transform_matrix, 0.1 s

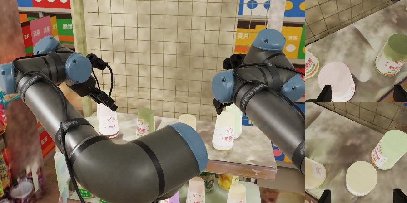R 447 -119 431, 43 26 -87, 52 -85 1, 88. L 397 293 424, 53 -37 -76, -55 -84 2, 88. Camera -537 -115 883, 88 23 -40, 26 -97 0
right matrix: 0.737 0.522 0.430 0.447 0.454 -0.853 0.257 -0.119 0.501 0.006 -0.865 0.431; gripper: 0.088
left matrix: 0.645 -0.547 0.533 0.397 -0.408 -0.837 -0.366 0.293 0.646 0.019 -0.763 0.424; gripper: 0.088

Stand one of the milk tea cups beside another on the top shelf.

right matrix: 0.736 0.523 0.431 0.448 0.455 -0.852 0.258 -0.119 0.502 0.006 -0.865 0.432
left matrix: 0.544 -0.660 0.519 0.399 -0.473 -0.751 -0.460 0.223 0.693 0.004 -0.721 0.425
